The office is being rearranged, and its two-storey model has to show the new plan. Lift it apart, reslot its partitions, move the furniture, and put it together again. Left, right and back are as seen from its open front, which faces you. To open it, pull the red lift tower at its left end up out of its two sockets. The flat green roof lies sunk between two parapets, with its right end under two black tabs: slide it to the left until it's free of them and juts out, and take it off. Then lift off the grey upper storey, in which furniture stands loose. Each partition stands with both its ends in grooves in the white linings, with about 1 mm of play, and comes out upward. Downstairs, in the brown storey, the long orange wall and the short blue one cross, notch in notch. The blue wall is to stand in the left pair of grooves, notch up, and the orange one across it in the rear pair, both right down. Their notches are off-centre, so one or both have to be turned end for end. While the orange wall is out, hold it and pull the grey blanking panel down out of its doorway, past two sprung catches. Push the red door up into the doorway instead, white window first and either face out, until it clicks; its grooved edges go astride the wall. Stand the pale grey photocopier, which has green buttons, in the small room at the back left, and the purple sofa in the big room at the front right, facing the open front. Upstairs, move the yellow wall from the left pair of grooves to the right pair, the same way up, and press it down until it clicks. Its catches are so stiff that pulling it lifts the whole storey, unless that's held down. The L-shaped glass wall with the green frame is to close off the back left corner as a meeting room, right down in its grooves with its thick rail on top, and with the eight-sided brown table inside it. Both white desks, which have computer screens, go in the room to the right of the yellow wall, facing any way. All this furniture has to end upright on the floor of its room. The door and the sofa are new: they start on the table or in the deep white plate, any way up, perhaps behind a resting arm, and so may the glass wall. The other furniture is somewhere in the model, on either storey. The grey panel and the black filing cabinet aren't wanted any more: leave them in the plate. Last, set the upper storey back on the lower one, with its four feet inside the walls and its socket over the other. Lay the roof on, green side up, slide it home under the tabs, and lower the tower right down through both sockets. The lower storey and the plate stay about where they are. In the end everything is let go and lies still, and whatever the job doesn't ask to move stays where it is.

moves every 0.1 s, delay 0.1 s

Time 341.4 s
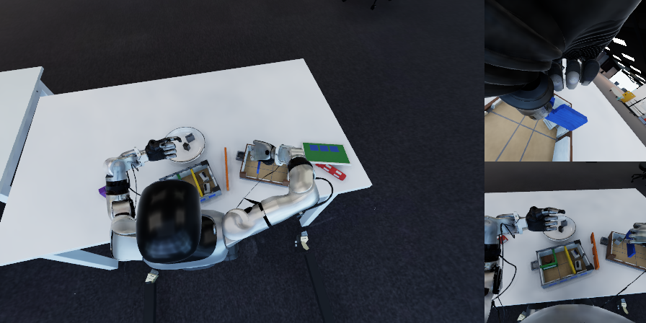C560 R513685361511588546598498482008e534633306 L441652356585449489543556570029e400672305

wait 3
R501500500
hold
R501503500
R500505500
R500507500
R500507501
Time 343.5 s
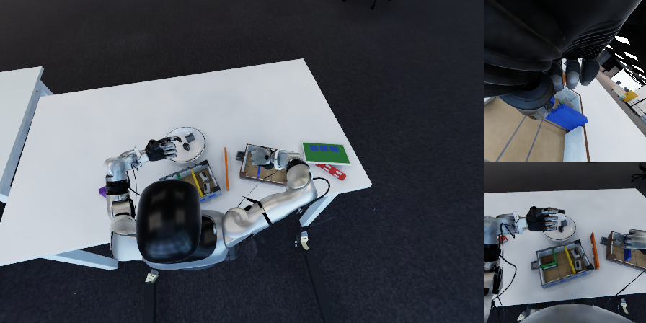C560 R514693361512588546598496482008e533636308 L441652356585449489543556570029e400672305

R499507500
R499506500
R499506501
R500509500
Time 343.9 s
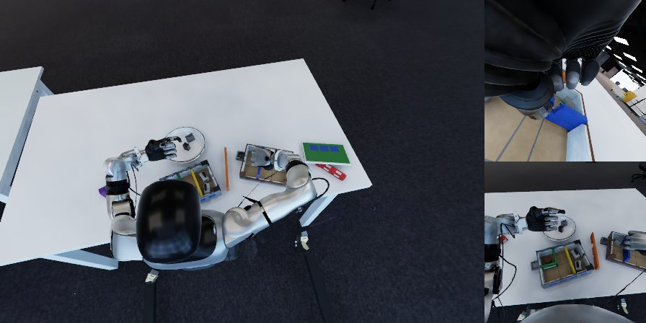C560 R514695361511588546598497482008e533636309 L441652356585449489543556570029e400672305

R500508498500502500497
R500506498
R499503498
R499503498
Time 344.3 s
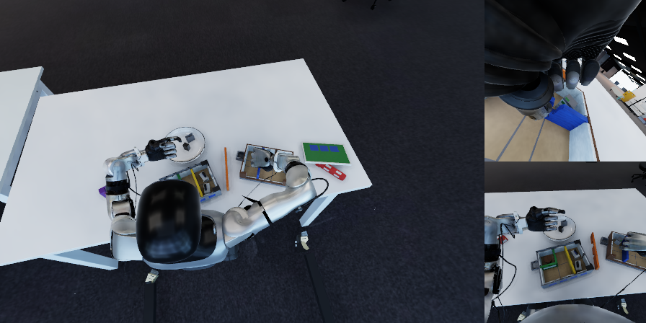C560 R514696361512587547598497481008e533637309 L441652356585449489543556570029e400672305

R500503498
R500503498
R500503498
R499503498
R499503498
R499502498498501500528
R500502498498501500528
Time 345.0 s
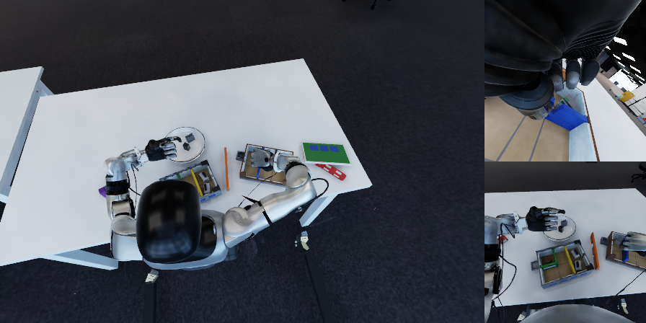C560 R514696361512587547598497481011e533637309 L441652356585449489543556570030e400672305

R500503498498500500518
hold
hold
hold
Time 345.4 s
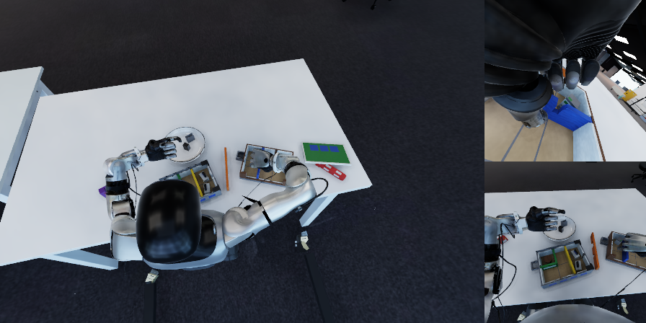C560 R513697361512588546598496481028e533637309 L441652356585449489543556570030e399672305

hold
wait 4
L488505499500497507506
L476510498501493514506
L468514497501490519500
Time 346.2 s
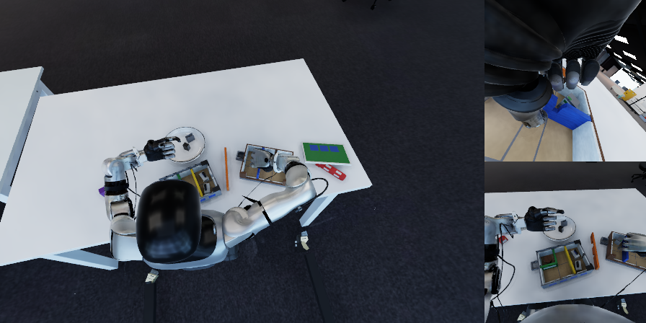C560 R514697361512588546598496481028e533637309 L438653356588452491539558571032e398671304

L469515497502490519500
L468514497502490519500
L467513498503490519500
L467512498503490519500
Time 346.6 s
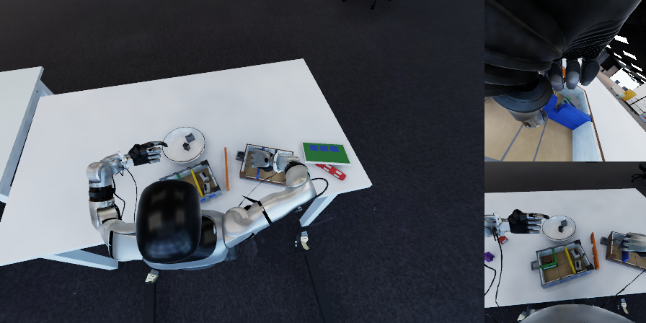C560 R514697361512588546598496481028e533637309 L425659355597477503512564576033e390667297

L467513498503490519500
L467514498503489519500
L466513499503489519500
L466512499503489519500
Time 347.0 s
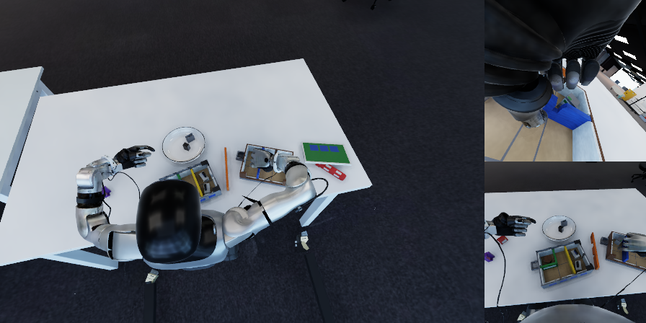C560 R514697361512588546598496481028e533637309 L414665354599499515489563577033e385664291

L464511500504489520500
L465512499504489520500
L464511500504489520500
L463511500504488520500
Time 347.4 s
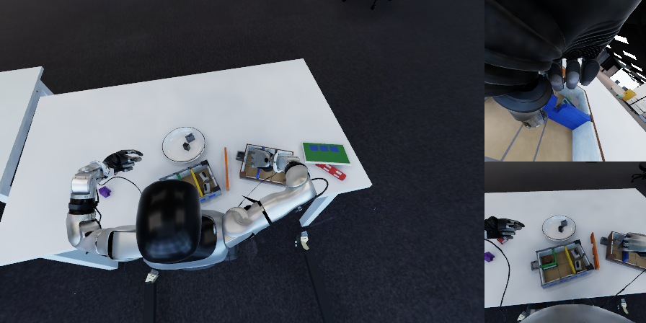C560 R514697361512588546598496481028e533637309 L403670353594520526467557575033e383662285

L462511500504488521500
L462511499504488521500
L462510500504488521500
L462510500504488521500
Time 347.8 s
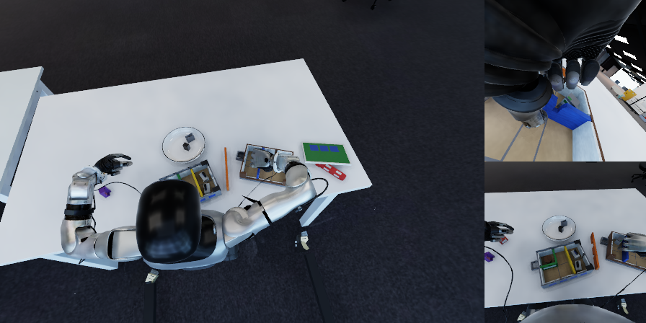C560 R514697361512588546598496481028e533637309 L391676352583540538446545571033e382661280

L461509499504488522500
L461510499503488522500
L461510499503488522500
L463510499503489521500
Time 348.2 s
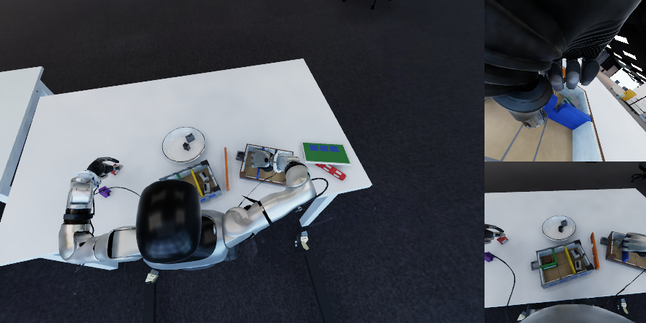C560 R514697361512588546598496481028e533637309 L381680352569555548430531565033e382661278

L466510498502490518500
L472508498502492515500
L481505499501494510500
L484504499501495508500
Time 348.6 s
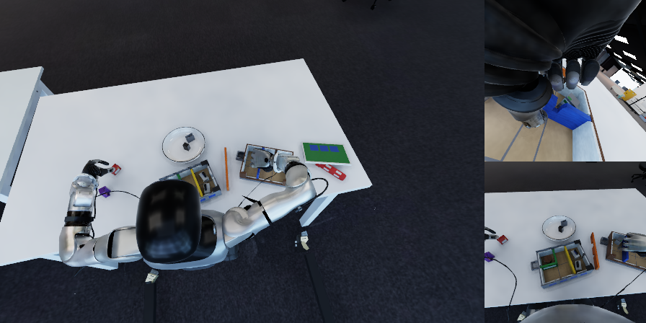C560 R514697361512588546598496481028e533637309 L372684351551566555420515558033e382662276

L485503499501495507500
L485503498501495507500
L485503498501496507500
L486503498501496507500
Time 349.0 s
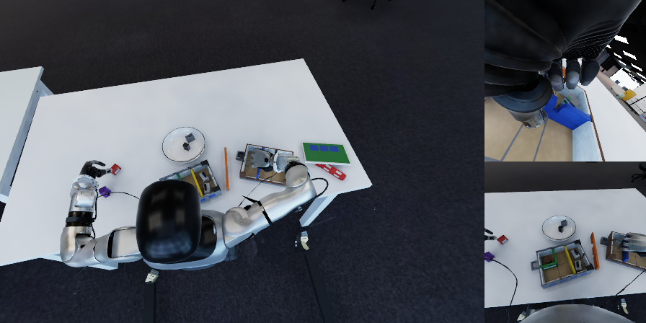C560 R514697361512588546598496481028e533637309 L369685351546568557417510555033e382663276

L487502498501496507500
L487503498501496506500
L489502498501496505500
L491501498500497504500
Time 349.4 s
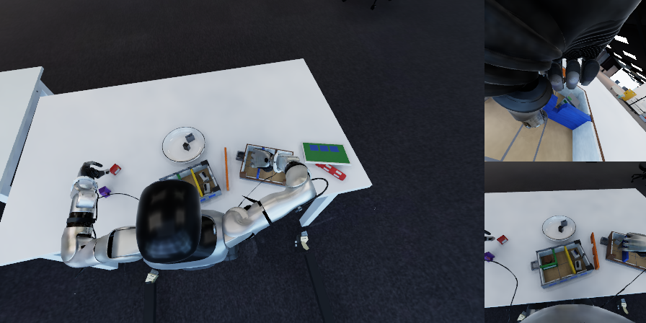C560 R514697361512588546598496481028e533637309 L366687351540570559415504552033e383663276

L494500498500498503500
L495499498
L494498499
L495498499
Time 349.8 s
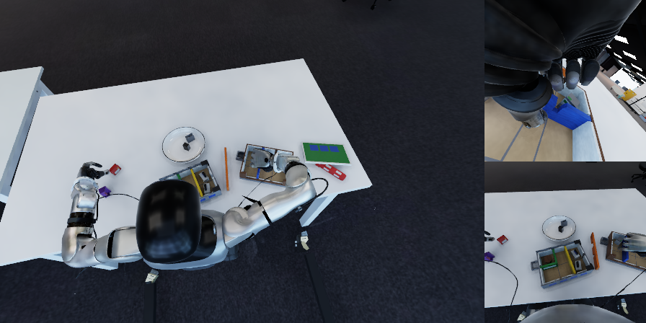C560 R514697361512588546598496481028e533637309 L365687351539571559415503552033e383664276

L495498499
L497498499
L498499499
hold
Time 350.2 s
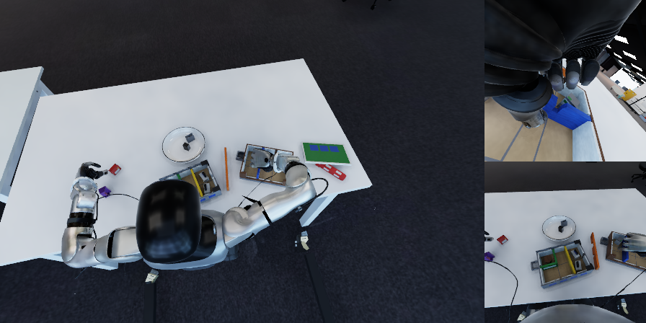C560 R514697361512588546598496481028e533637309 L364687351537571560414502551033e383664276

hold
hold
L503508507
L506514513
L508520515500501500500
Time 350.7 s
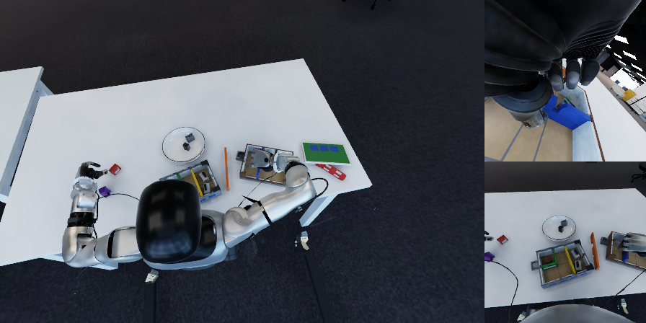C560 R514697361512588546598496481028e533637309 L364687352537571561414501550033e383664276

L506516509
L505515506
L504513505
L505513505
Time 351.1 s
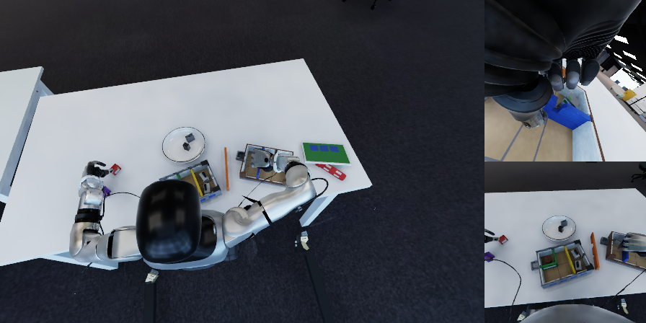C560 R514697361512588546598496481028e533637309 L366692355536571560414501551033e384667280

L504510504
L504509503
L504509502
L504510502
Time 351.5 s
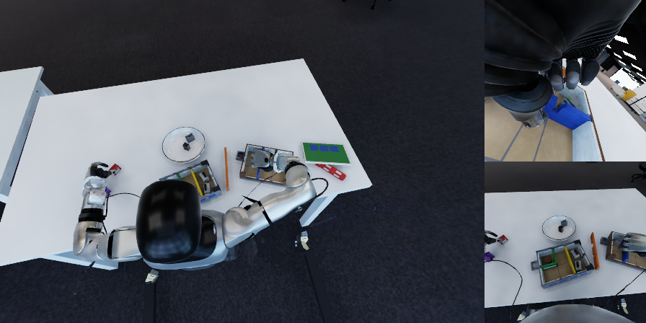C560 R514697361512588546598496481028e533637309 L366696356536571560414501550033e385668280

L504510502
L503508502501501500464
L503504502501501500464
L504502501500501499488
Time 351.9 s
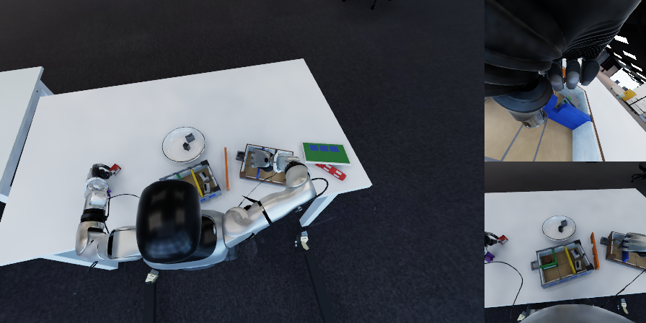C560 R514697361512588546598496481028e533637309 L366698356536571561414500550013e386669281

L504502501500501499491
L504503501500501499491
L504502501500501499491
L504502500
L503502500
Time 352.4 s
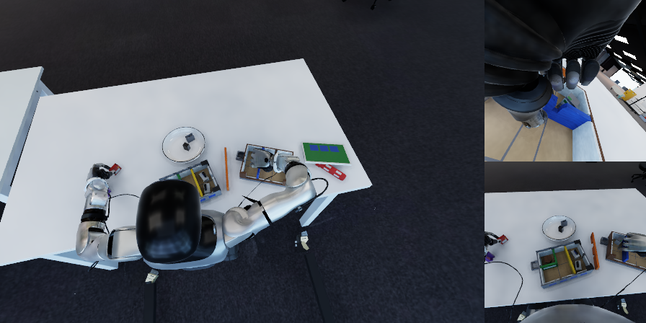C560 R514697361512588546598496481028e533637309 L366698356536571561414500551013e386670281

L503502500
L502502500
L501502500
L501502500
hold
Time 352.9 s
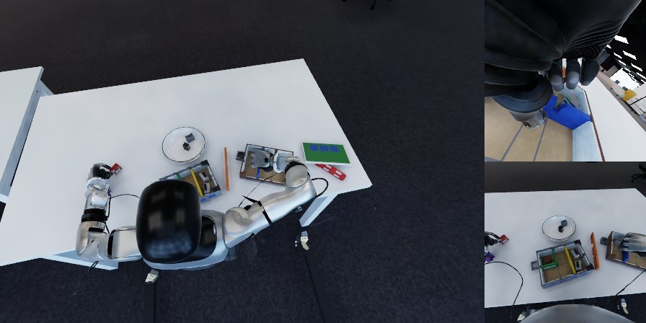C560 R514697361512588546598496481028e533637309 L367698356536570561414500551013e386670281

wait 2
L501489499499501500491
L503476498500501501491
L517473496503507506491
L528473495507513511491
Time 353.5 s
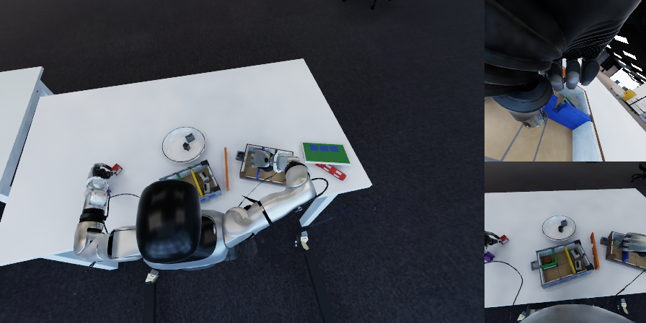C560 R514697361512588546598496481028e533637309 L368696355538572558415502553013e385668280

L522480498507511510491
L523479499508512511491
L527479498510514513491
L534479495511518515491
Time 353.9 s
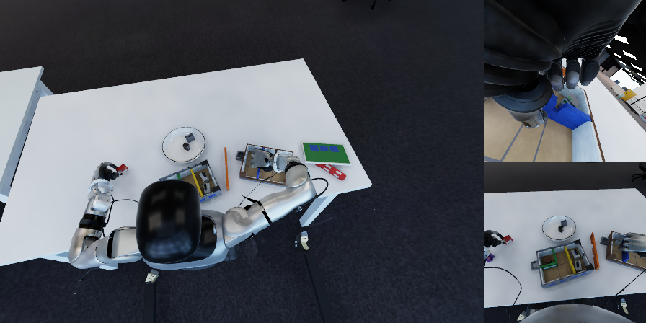C560 R514697361512588546598496481028e533637309 L378692353540573556423493564013e385667275

L536477496512519515491
L536477496512519515491
L536478495512519515491
L537478495512520515491
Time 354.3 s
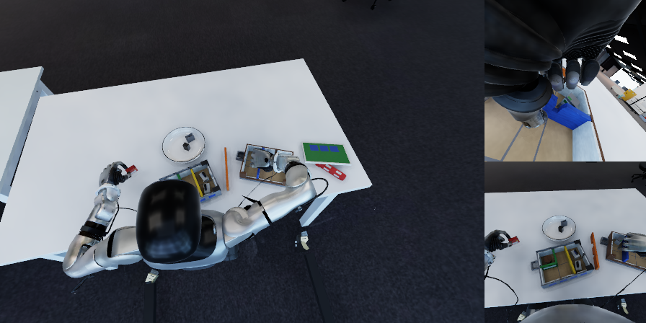C560 R514697361512588546598496481028e533637309 L391687349541573554443474578013e384665269

L536479495512520514491
L536480495512520514491
L535481494512519514491
L535482493512519514491
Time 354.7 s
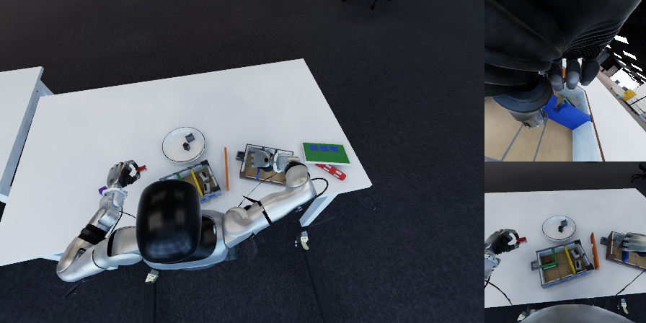C560 R514697361512588546598496481028e533637309 L402683347542573553464460584013e383663267

L535482493512519513491
L534483493512520513491
L534484493512520513491
L534485492513520513491
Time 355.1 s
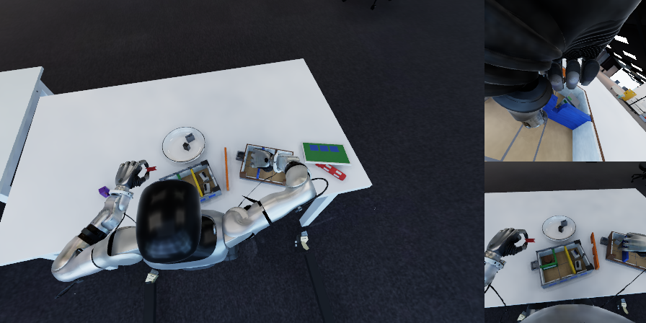C560 R514697361512588546598496481028e533637309 L413679345543573552489447584013e382660267

L534486492513520512491
L533487492512519512491
L533487492512519512491
L533489491512519512491
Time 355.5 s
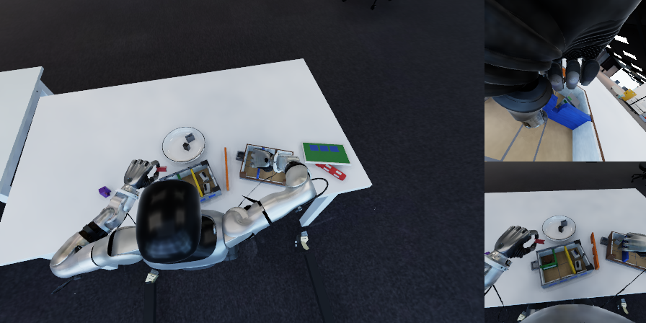C560 R514697361512588546598496481028e533637309 L424675343545572552515436576013e382659270

L532491490511520512491
L532492490511519513491
L531493490511519513491e502507512
L531494490511519512491e503509514
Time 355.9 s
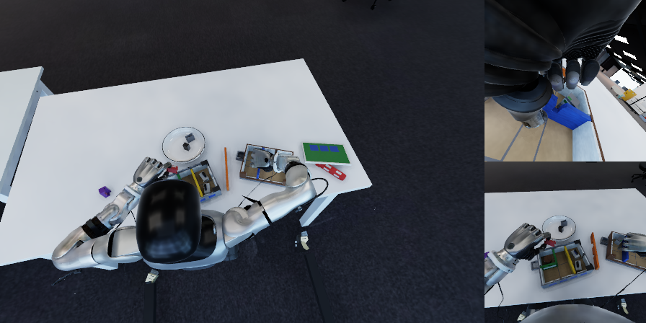C560 R514697361512588546598496481028e533637309 L434672340546572552539431561013e381659274

L531495491511519512491
L529497492512518513491
L529499491511518512491
L528501491511518512491
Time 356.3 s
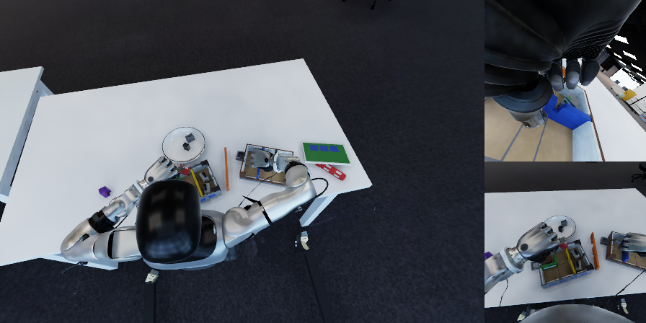C560 R514697361512588546598496481028e533637309 L446669337548572551563432538013e383662281

L528502491510518512491
L527503491510517513491
L527504491511517513491
L527506492511517513491
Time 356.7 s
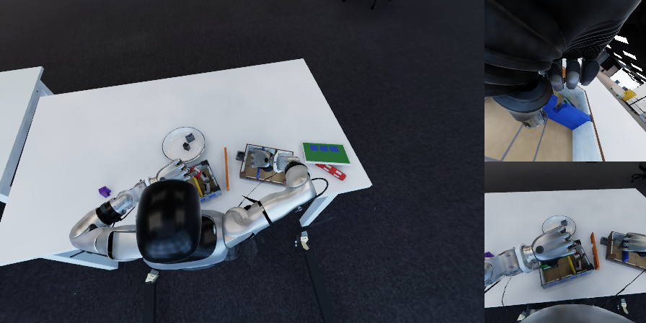C560 R514697361512588546598496481028e533637309 L456670335548572550577438514013e385664290

L527507492511517513491
L527508492511517513491
L526509492511517513491
L526511493511517513491
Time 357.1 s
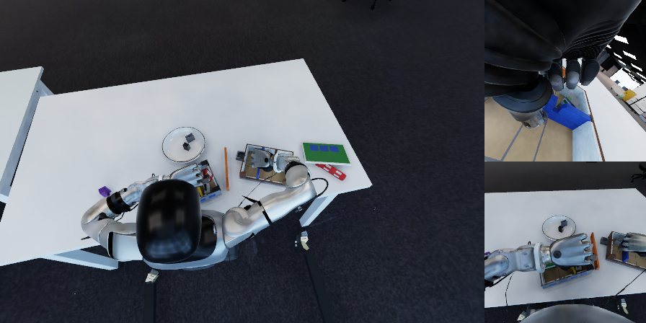C560 R514697361512588546598496481028e533637309 L466672332548572550586450489013e390664300

L525513493511516513491
L525515494511516513491
L525517494511516513491
L525519494512516514491
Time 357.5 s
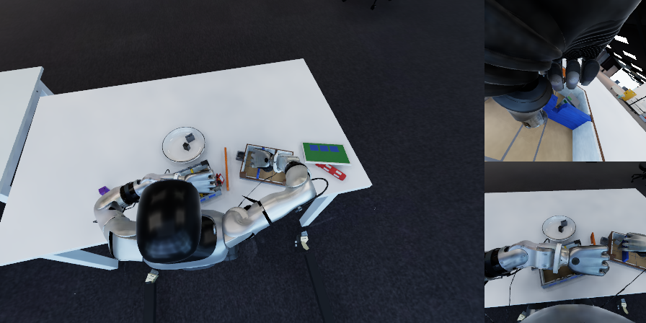C560 R514697361512588546598496481028e533637309 L474675330547573550588464469013e396664308

L525520494512516513491
L524522495512515513491
L521523496511513512491
L515518497508510509491
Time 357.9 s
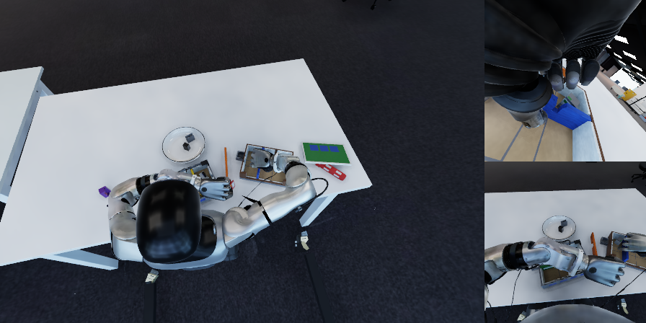C560 R514697361512588546598496481028e533637309 L483682328546573551584483449013e405663316

L511515498506508507491
L509513499505507505491
L508511499505506504491
L507509499504505503491
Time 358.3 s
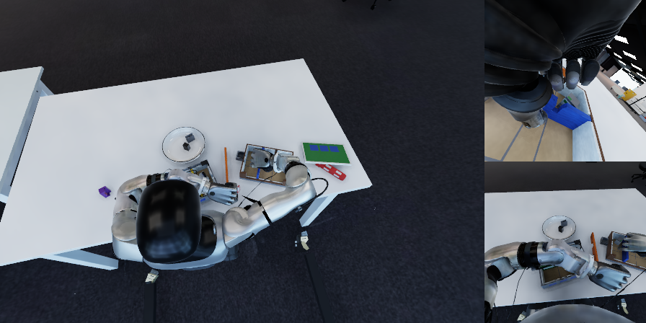C560 R514697361512588546598496481028e533637309 L487689326544573552580495440013e411663318

L506506500504504502491
L506505500503504502491
L506504500503504502491
L505504500503503502491
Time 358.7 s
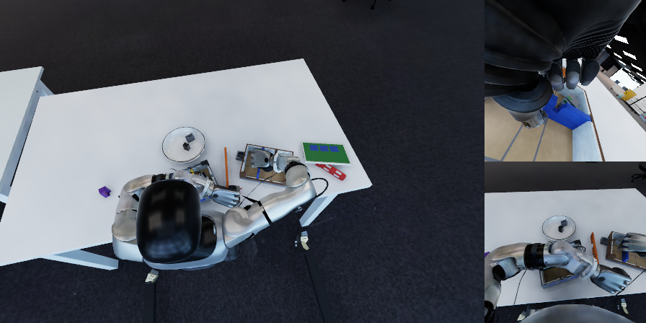C560 R514697361512588546598496481028e533637309 L489693327543573553578499438013e414663319

L505503499503503501491
L503501500502503500491
L502498500
L502496500
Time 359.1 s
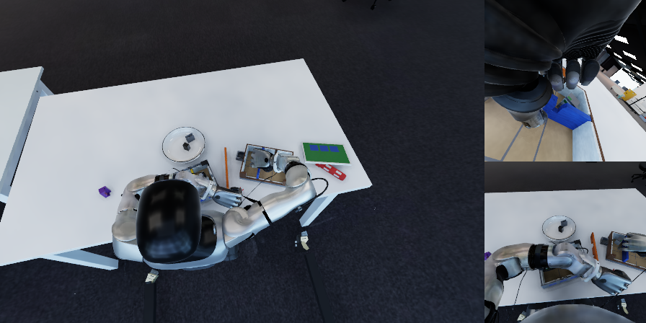C560 R514697361512588546598496481028e533637309 L490694326543573553577502436013e415663319

L502495500
L502495501
L502495500
L502496501
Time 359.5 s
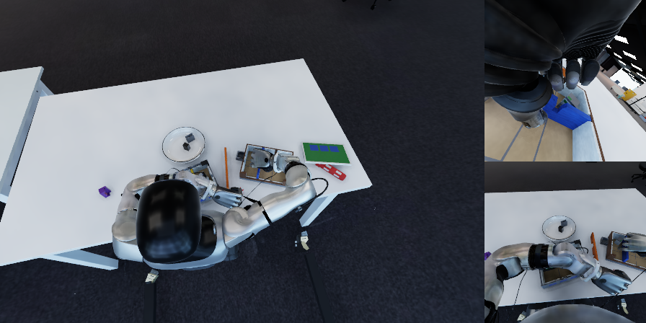C560 R514697361512588546598496481028e533637309 L490694326543573553576502435013e415663319

L502497501
L501498500
hold
hold
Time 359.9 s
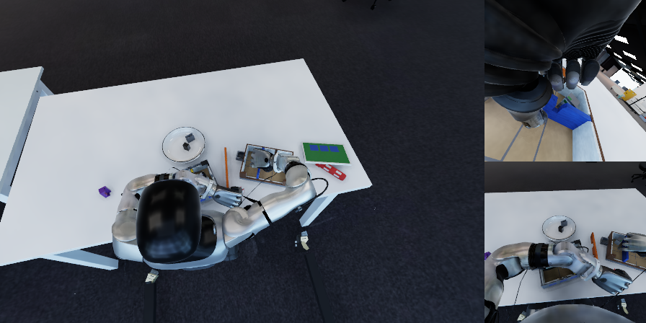C560 R514697361512588546598496481028e533637309 L490693326544572553576502435013e416663319

L500503500500499501491
L500505501
L499508501
L499510502500498502491
L499510501
L499510500
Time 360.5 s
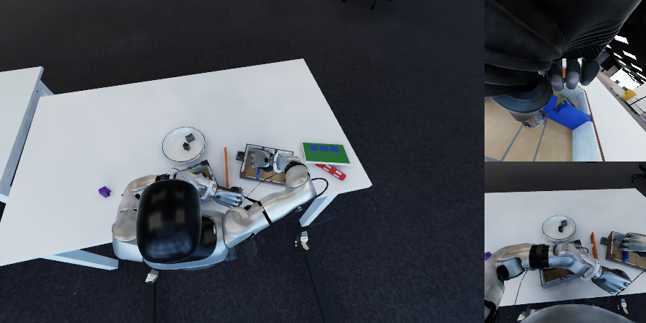C560 R514697361512588546598496481028e533637309 L490695327543573554577503436013e416663319

L499510500
L500510500e500498501
L500509500e500497501
L500510499
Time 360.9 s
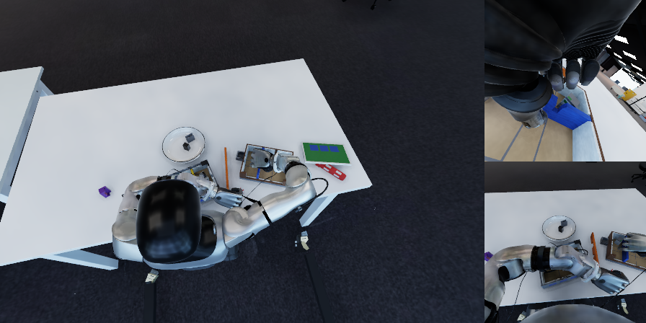C560 R514697361512588546598496481028e533637309 L490698327542572555577504436013e416664319

L499510499
L499510499
L499510499
L498513499
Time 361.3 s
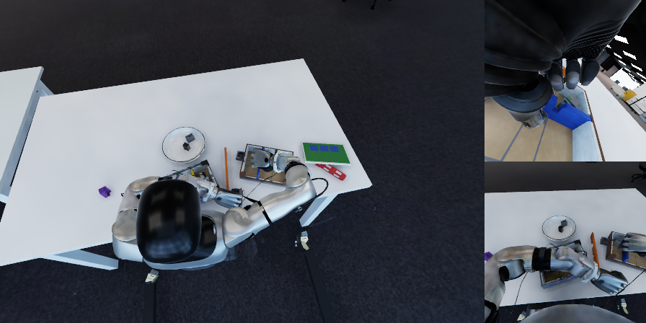C560 R514697361512588546598496481028e533637309 L491699327543571555577502437013e416664319

L500500500500500500491
L500500500
hold
hold
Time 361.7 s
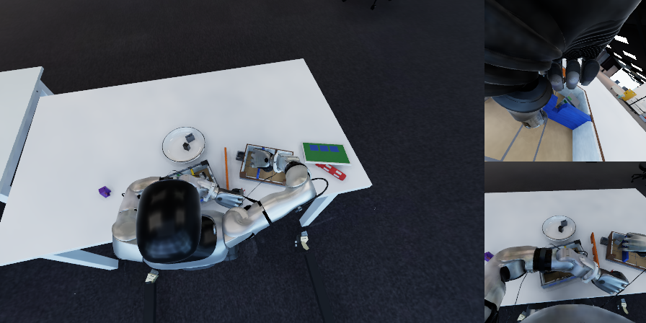C560 R514697361512588546598496481028e533637309 L491700327544571556577502436013e417665319

L499501500500499500529
L499501500500499500529
L500501499499500499520
L501500499499500499505
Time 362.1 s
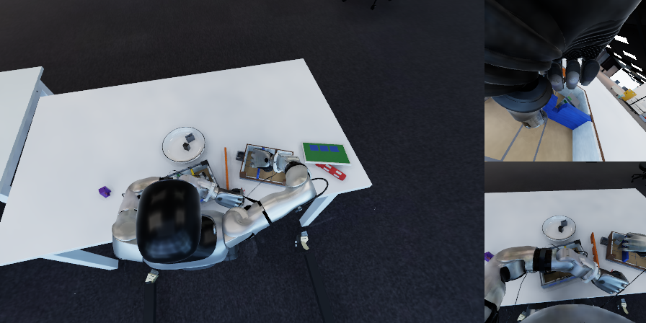C560 R514697361512588546598496481028e533637309 L491700328543571556577503437032e417665319

hold
hold
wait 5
L500489500
L500477500
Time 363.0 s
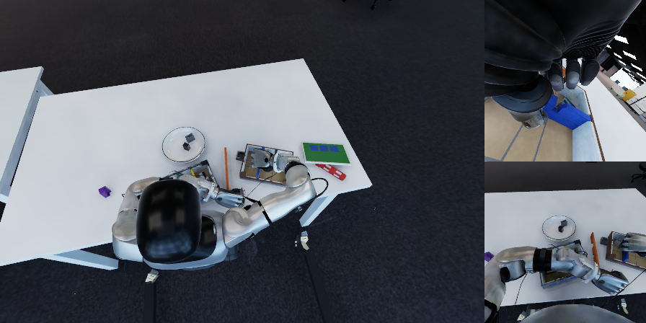C560 R514697361512588546598496481028e533637309 L491699328544571555578502437033e417664319

L499468500
L497467501499499499500
L491472510497493496500
L487477518495489493500
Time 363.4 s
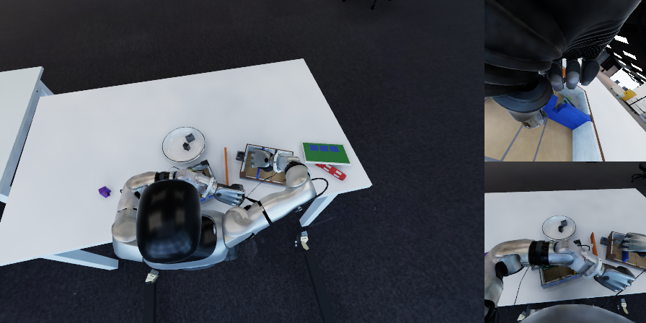C560 R514697361512588546598496481028e533637309 L490689329543571556579500439033e414660320

L483483524493485491500
L483485526493484489500
L483486526493483489500
L483486527494484489500
